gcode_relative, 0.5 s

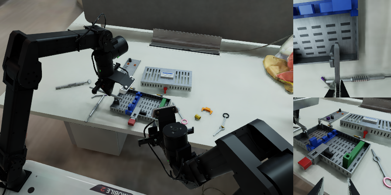R 275 -74 84, 81 50 -31, 52 -85 1, 29. L 378 152 67, 1 0 -100, -99 15 -1, 5. Camera -213 -181 690, 68 21 -70, 30 -95 0

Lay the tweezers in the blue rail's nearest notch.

T1 G91 G1 X0.0 Y0.0 Z0.0 A0.0 B0.0 C0.0 S29.2
T2 G91 G1 X15.2 Y-113.6 Z-13.7 A0.4 B-0.1 C4.8 S0.0
